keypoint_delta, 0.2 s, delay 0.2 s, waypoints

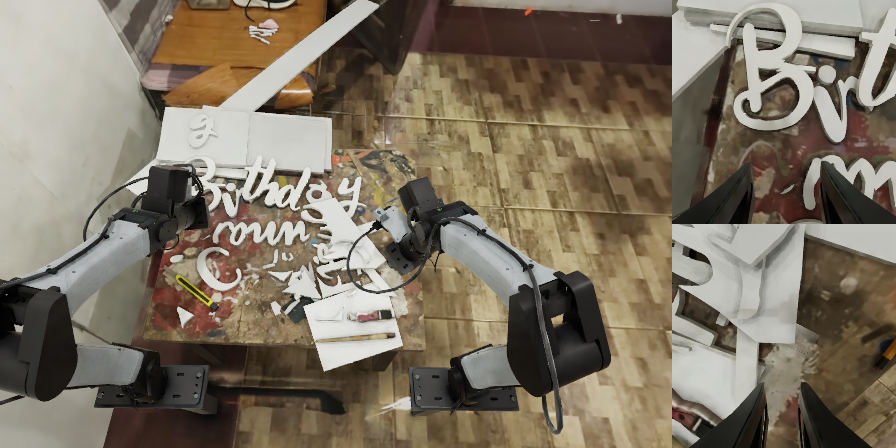R 139 812 357, -25 96 13, 76 12 63, 22. L -304 781 466, -4 78 63, 100 -2 9, 42. Camera 883, 1 88 48, 100 -1 0

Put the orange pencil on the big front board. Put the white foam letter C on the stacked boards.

R516494554526510508550505485 L522514430464494512477495490
